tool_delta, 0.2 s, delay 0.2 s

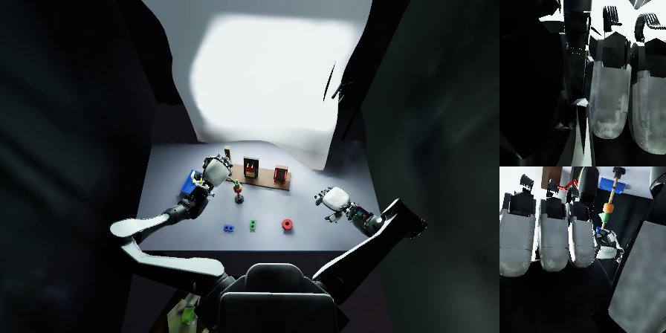R 320 1141 457, -66 73 -19, 49 22 -85, 55, tips 42 116 75, 45 36 81, 22 79 11, 36 77 -2, 48 77 -19. L -150 1002 594, 0 78 62, 67 -46 58, 18, tips 20 -94 79, 21 -49 80, 16 -73 18, 32 -72 8, 49 -71 -4. Camera 1248, 0 86 51, 100 0 0

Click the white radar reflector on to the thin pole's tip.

R500500500500500500505t500500500i500500500 L467527477491513532482
